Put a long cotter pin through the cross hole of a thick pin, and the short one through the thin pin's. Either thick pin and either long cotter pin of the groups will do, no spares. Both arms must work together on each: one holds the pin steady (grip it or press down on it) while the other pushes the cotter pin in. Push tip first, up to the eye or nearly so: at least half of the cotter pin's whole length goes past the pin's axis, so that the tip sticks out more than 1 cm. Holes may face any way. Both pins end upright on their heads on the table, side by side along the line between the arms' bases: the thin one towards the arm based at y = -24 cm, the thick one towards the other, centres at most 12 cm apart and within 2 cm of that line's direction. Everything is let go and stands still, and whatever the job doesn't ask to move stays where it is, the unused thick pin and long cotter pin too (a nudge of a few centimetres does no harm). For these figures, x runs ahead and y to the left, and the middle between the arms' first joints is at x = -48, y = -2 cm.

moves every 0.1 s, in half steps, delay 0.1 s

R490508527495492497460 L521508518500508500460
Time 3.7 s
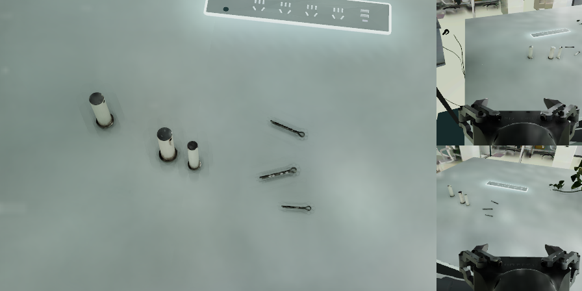C565 R569631241491558581599496514103e548592096 L402632261534556575590503457102e379582116

R480518554492486494460 L539516536500516500460
R475516569492482494460 L547522544500518498460
R483510543495488497460e578504537 L527516527500510498468e448498543
R486510544495490495460e582496543 L525516527500510500480e443490546
R477522553490486494468 L539524534498516500490
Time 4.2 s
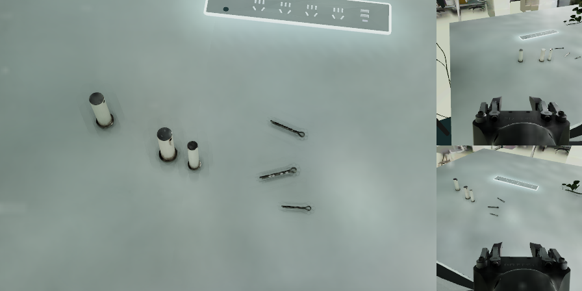C565 R565635252485563576597494524043e566595106 L411634269543555571585503447048e369586127

R473520568492482494483 L547524544500518498500
R488518538494486493493 L525516527500510500500
R488518536492488494500e594450567 L526516525500510500500e457492553
R480520554490486494500e609440598 L539520536500516498500e446490576
R478520565489480490500 L545524543498518500500
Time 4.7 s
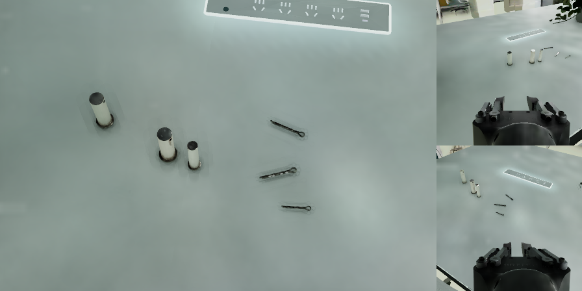C565 R560639265479568570593493536019e592586123 L421638278552555566577503437043e358587142

R489514542494488493500 L522520526498510500500
R492514543495490495500 L527516527500510500500
R480520554491486496500e551460605 L539522536500516498500e468494581
R485518569491484490500e551452624 L545522545500518498500e465490598
R498510544496490493500 L519520528499510502500
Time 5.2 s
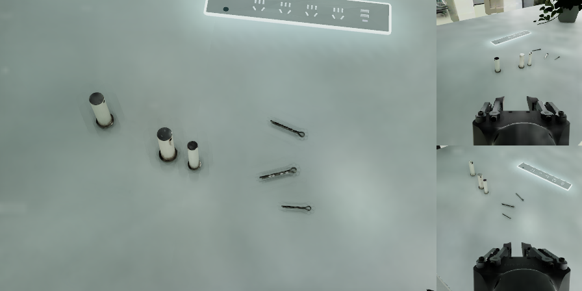C565 R554644278473575561587492548019e609576148 L431642287561554558568502427043e351588161

R493510543495490495500 L523518528498510500500
R482518556492486494500 L539522536500514500500
R480516572492484492500 L543524545500516500500
R490510545495490495500 L524518525500510500500e496500554
R492508547495490495500 L521516528500510500500e501500555
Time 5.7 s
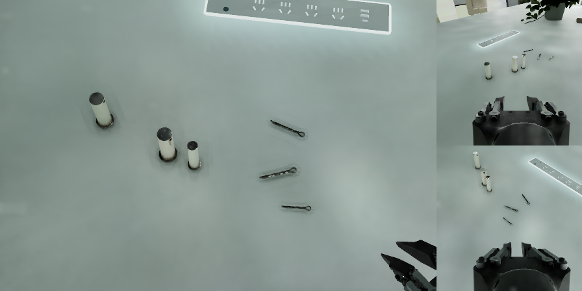C565 R549648291471580553580490559019e613570174 L440647296568554550559502419043e350592180

R482518556492486494500 L535522537498516500500
R480516572492484492500 L542524548500518500500
R492510547495490495500 L523518529500510500500
R492510547497490495500 L525518527498508499500
R484520555492486494500 L537522537500514498500
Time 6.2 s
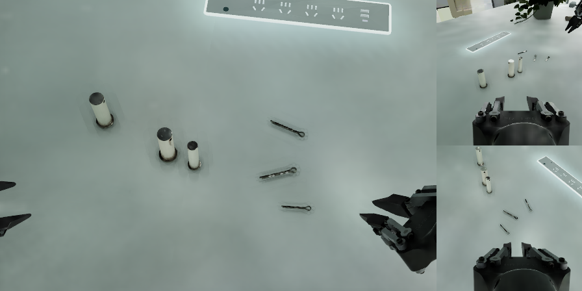C565 R545652302469584544573491568019e611567191 L448650304573554542549502413043e353595193

R473518570490484494500e460490602 L546522547500518498500
R491510547495492495500e477480567 L521518530498510500500
R495510548497492495500 L522516532500508500500
R486520557492486494500 L537524537500514500500
R476518571492484494500 L547524544500518498500
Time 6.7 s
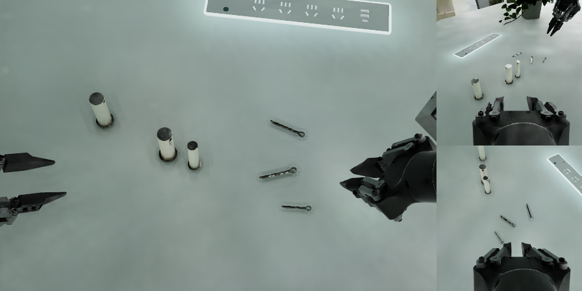C565 R541657314468588534564493577019e603565209 L458654312578553532537502407043e361600206

R491510547495492495500 L521518530498510500500
R494512546495492495500e453478562 L519520530498508500500
R486520557492486494500e431478582 L535524535498514500500
R480518572492484492500 L547524544500516498500
R493510549496492493500 L521520530498508500500
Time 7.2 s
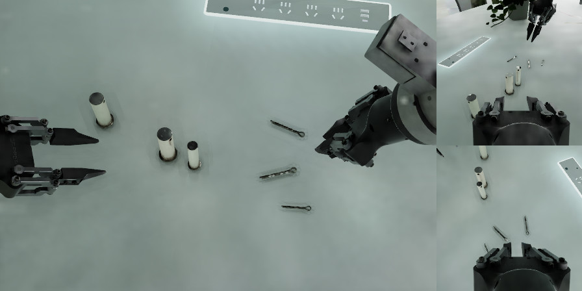C565 R534662329467592522552497586019e586563230 L470658323583551520523502403043e374603222

R501518539497494495500 L517524521498504500500
R498528535495492495500 L525524519498506500500
R490530537495494495500 L535520517498506500500
R494526528497496497500 L520518516
R504526516 L514518509
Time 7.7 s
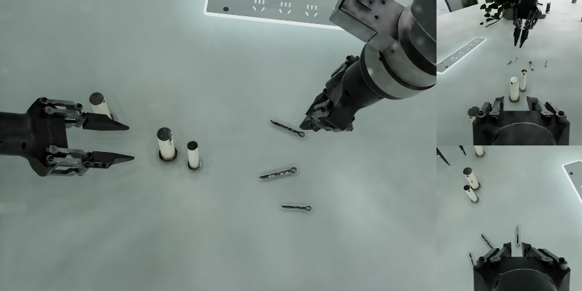C565 R531666337469593518546498589019e571564241 L475662327584552517519501402043e383603231

R507524504 L515516503
R504524499 L515512503
R500518500 L511510504
R498516499 L509508504
R500514500 L509508502
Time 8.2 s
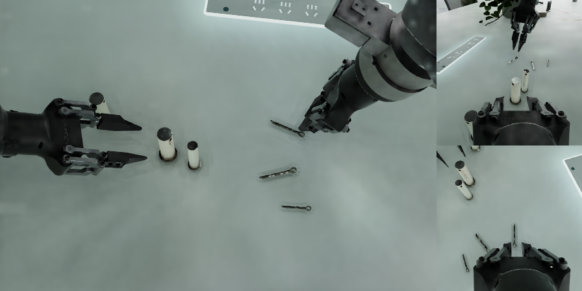C565 R532671338470594518546498589019e565567243 L479665328584552516519501402043e387604232

R500514500 L509508502
R500514500 L509508502
R500512500 L507506503
R500506498 L504504501
hold
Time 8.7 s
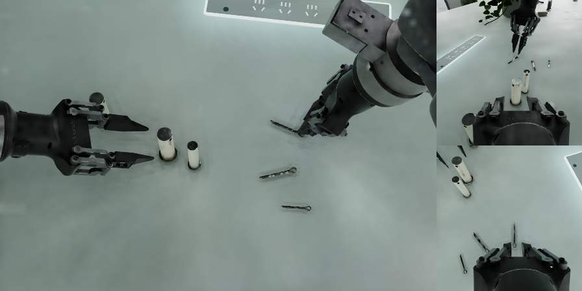C565 R532674338470594518547498589019e564568243 L481666329584552516519501402043e388604233

hold
hold
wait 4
R502506500 L504502499500492500500
R502510500 L506504501500484500500
R501514498500498500500 L511504493500480498500
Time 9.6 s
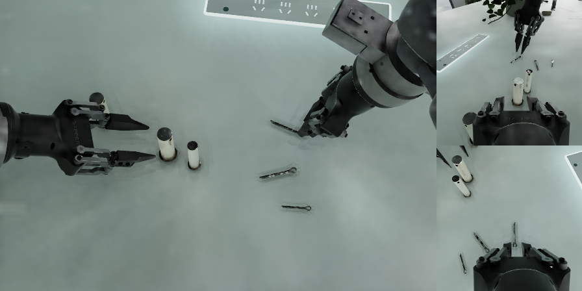C565 R532675338470594518547498589019e564569243 L481668329583553520523501403043e388605232

R497510497 L507498496501488498500
R499508496 L509498494502488500500
R500510498 L507498503502480500500
R500512498 L513500493500478498500
R498510499 L515498494500482498500
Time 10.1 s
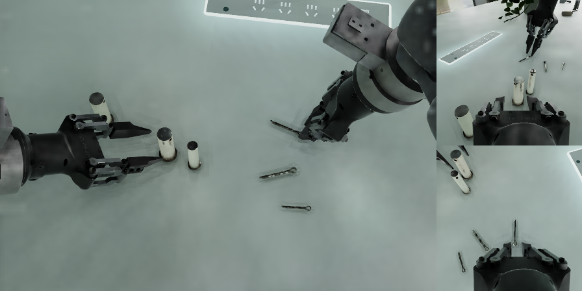C565 R533677337470594517546498589019e563570243 L482669329578553534539501408043e387610224

R498506499 L518496496500488498500
R498506500 L514498499500490500500
R498506499 L511502502500494500500
R498506499 L513502501
R498504499 L507504504
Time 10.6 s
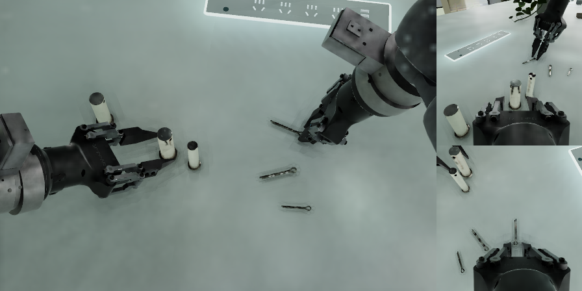C565 R533678337470594518546498589019e562571243 L486670329575552541548501412043e388614219

R499506496 L507506504
R499508496 L507508504
R500500500 L500500500
L500500500
hold
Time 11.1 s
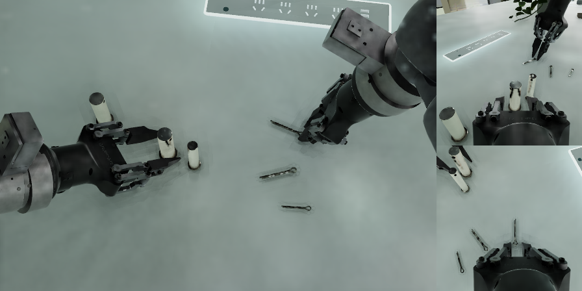C565 R533678337470594518546498589019e562571243 L487671330575552541548501412043e390614220

hold
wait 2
R498502499 L500500500500500500460
R497504497 L500500500502500500460
R497504497500500500481 L500500500502500500469
R497504497500500500481 L500500498500500498481
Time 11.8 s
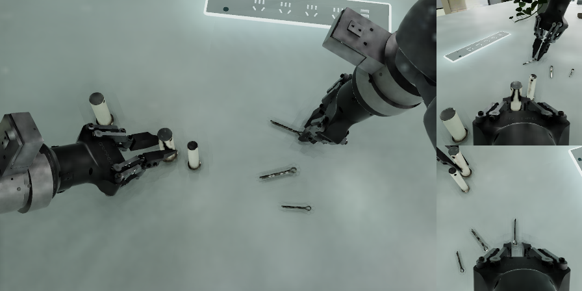C565 R533679337470594518546498589011e562571243 L488671330575552542548501412020e390614220

R499504496500500500490 L500500498500500498481
R501504498500500500494 L500500500500500500481
R501502498500502500494
R501502498500502500494
R501502498
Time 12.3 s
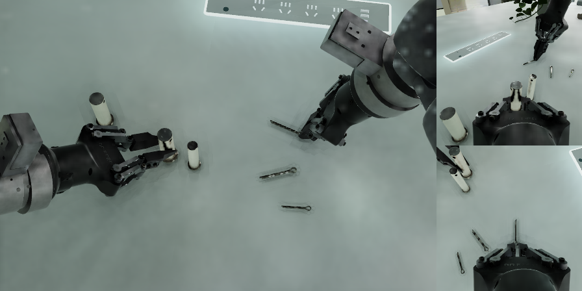C565 R532679337470594518546497589007e563571243 L488671330575552542548501412020e390614220

R501502498
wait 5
R495476487500498500494 L498488499
R490448476500496500494 L497476497
R486444485502494501494 L498474499
R473460473502492501494 L487480489501492498490
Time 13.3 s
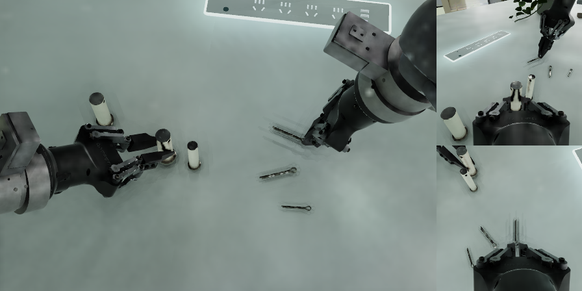C565 R533674333470594517545498589007e570568240 L487669329574553541548501412020e389614219

R463480449500490500494 L474488475501484498490
R459484438500486502494 L469492466500484498490
R471486462502490501494 L487484480501492498490
R468486466502492501494 L484484485504492499490
R457482459502490500494 L472488478502486500490
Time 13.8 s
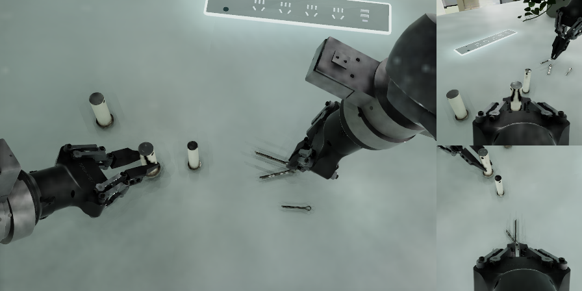C565 R525671321469594515538498592007e581564235 L481668323569552550558501419020e384616208

R445480449502486501494 L468494466500484498490
R463484472502490501494 L485488479501492498490
R462488476500492500494 L483488481501492498490e479496472
R450486471502492500494 L472488478504486499490e476496460
R434482462502488501494 L468496466502484500490
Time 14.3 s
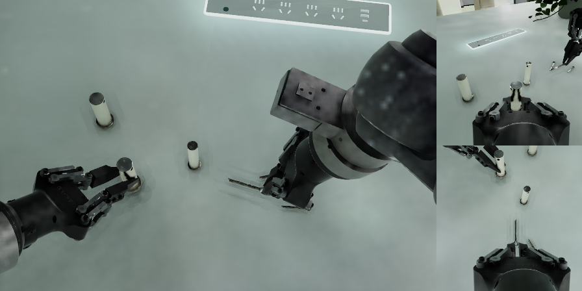C565 R516669312468594512532499595007e584563233 L474668317563553557566501425020e380617199

R456484477502492501494 L487492478501490498490
R454484486502492501494 L484488483501490498490
R439484485502490500494e480482521 L474488477501486498490e483494461
R424482481502486501494e473480527 L469492466500484498490e479492454
R453486491502490500494 L483490479502492500490
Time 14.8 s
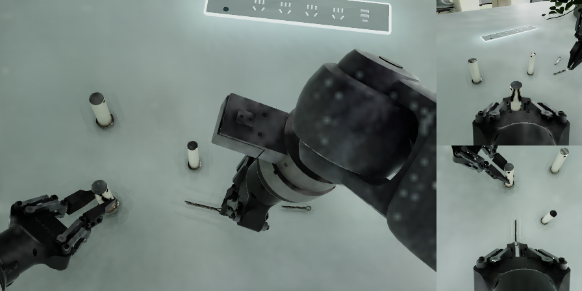C565 R502667304467594510524498597007e582562234 L467669310556553564575500434020e377617188

R454488496500492500494 L491494488502496500490
R442486499502492500494 L486500493502494500490
R436484498502492501494 L485506489502492500490
R447486500502492501494e469480524 L490502492501494498490
R470488505e480474519 L499496496e486490501
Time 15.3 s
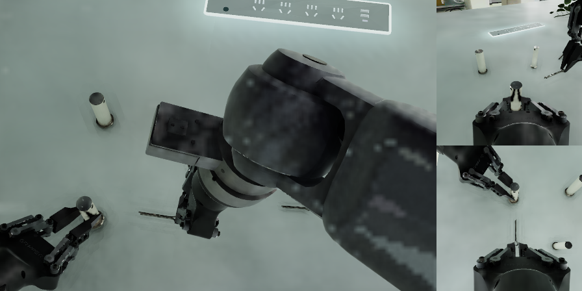C565 R489666302466594507517499599007e576561239 L464670306551553567579501439020e375616182

R479490509 L499496502e484490510
R479494509 L501498504
R473494506 L500502502
R477494505e479480515 L499502504
R479492507e479476515 L499504502
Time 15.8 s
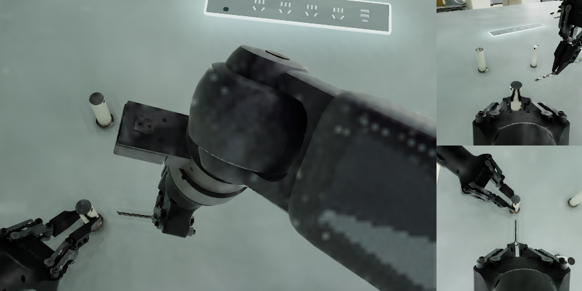C565 R483665302466594507516498599007e571559242 L464671306552552568579501439020e374615183

R490492511502496500494 L500504500
R490492509 L500504500e488492511
R490494509 Le486490511
R485494508 L498504499
R485494508e482476512 L496504501
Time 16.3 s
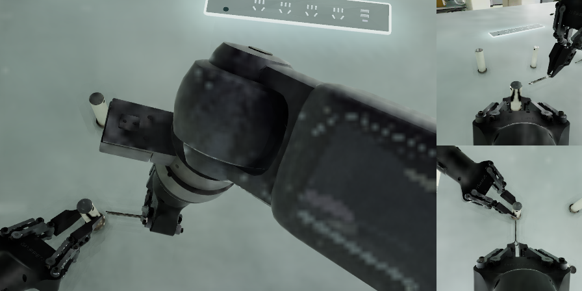C565 R480665302466594506514499599007e568556244 L464671306552552568579501439020e372614184

R489494507e484472512 L496504501
R498492511 L498504499
R500492508 L498504499
R497494507 L498504499e491494506
R497494505 L498504499e491494506
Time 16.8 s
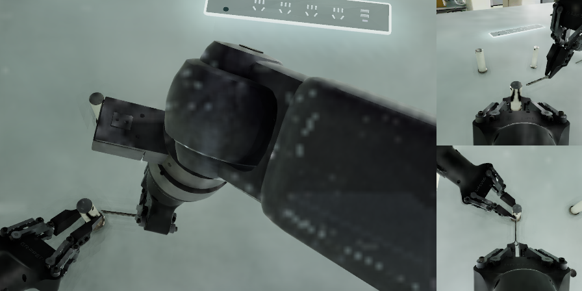C565 R479665302466594506514499599007e566553246 L464671306552551568580500439020e372614184

R497494505
R497494505
R497496503
hold
hold
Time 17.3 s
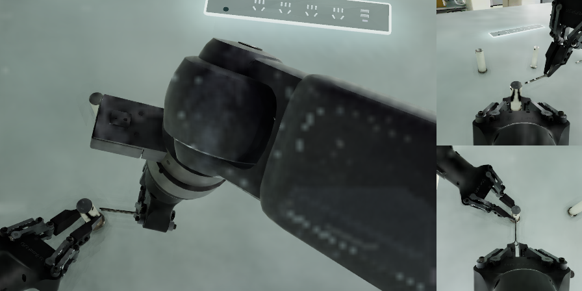C565 R479664303466594507514498599007e566553246 L464671306552551568579500439020e371614185

hold
R496498501
R492498500
R490498500
R492498500
R494500499e487480507
Re487476507
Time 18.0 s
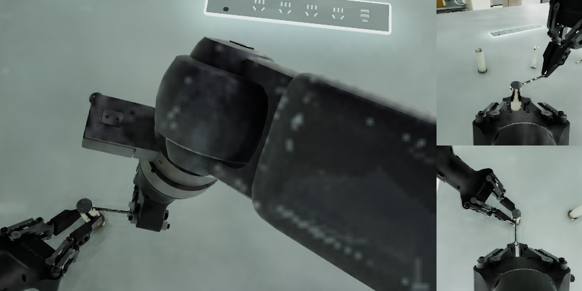C565 R477664303465594507514498599007e565552246 L464671306552551568579501439020e371614185

R500500502
R498500500
hold
R498502500
R496502501e489486505
R496502499e487482507
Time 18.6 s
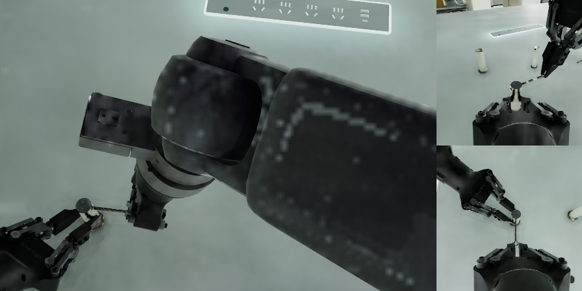C565 R476664303466594507515498599007e563549247 L464671306552551568580501439020e371614185

R499500502
R500502500
R500502500
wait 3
R496500501
R490500502
R486500501
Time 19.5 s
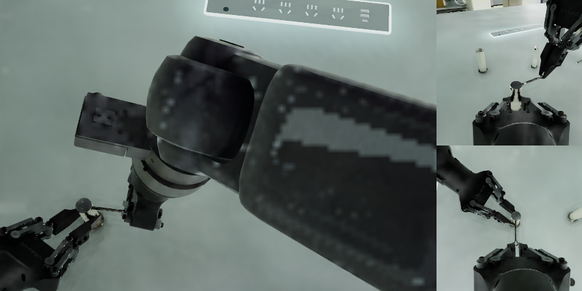C565 R475664303466594507514498599007e561547248 L464671306552551568580501439020e371614185

R488500501
R488500501
R488500501
R486500501e483490506
R486500501e483488506
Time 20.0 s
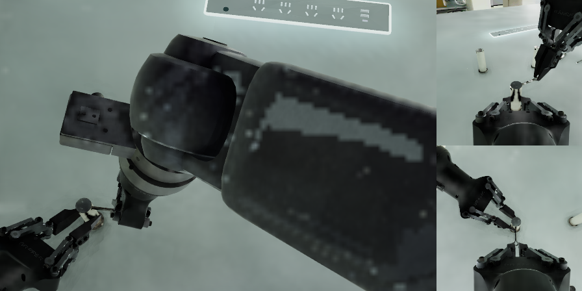C565 R472664304466594507514498599007e558548249 L464671306552551568580501439020e371614185

R490500502
R488500503
R488500501
R488500501
R488500501
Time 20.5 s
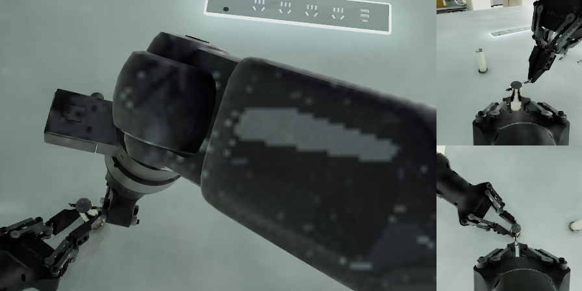C565 R469664304466594507514498599007e555547250 L464671306552551568580501439020e371614185

R486500501
R486500501
R488500501
R492500502
hold
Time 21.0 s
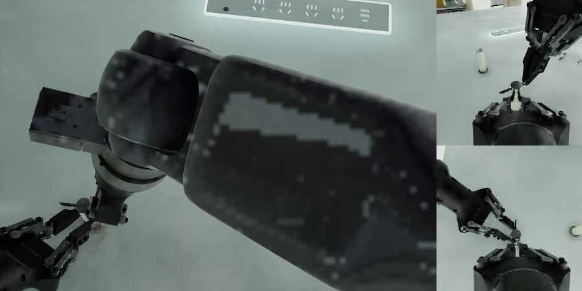C565 R466664305466594507514498599007e553547251 L464671306552551568580501439020e371614185

hold
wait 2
R500500500500502500514
R502500500500500500512
R501500498500500500509
hold
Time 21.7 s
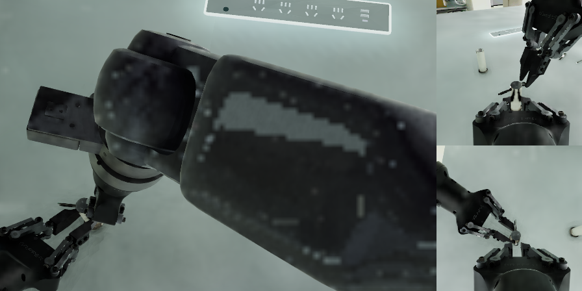C565 R466664305466594507514498599016e553547251 L464671306552551568580501439020e371614185

hold
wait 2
R502498501 L500502498500500500523
R504496501 L500502498500500500523
R504496501 L502500500500500500520
R502498500 L505488505502500500507
